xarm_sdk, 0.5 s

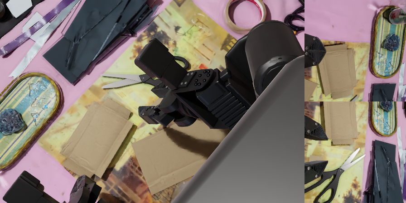R 267 -66 93, 41 21 -89, 20 -97 -14, 42. L 243 145 90, 38 -17 -91, 11 -97 22, 0. Camera 151 48 898, 14 -13 -98, -70 -72 0
right.set_servo_cartesian([267.0, -66.2, 93.0, -171.3, -26.3, 8.1])
right.set_gripper_position(330)
left.set_servo_cartesian([242.6, 145.2, 89.9, 166.2, -20.5, 11.3])
left.set_gripper_position(0)

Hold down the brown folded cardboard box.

right.set_servo_cartesian([258.9, -38.8, 73.8, -170.3, -18.4, 12.0])
right.set_gripper_position(325)
left.set_servo_cartesian([240.5, 135.7, 83.4, 165.3, -14.9, 13.6])
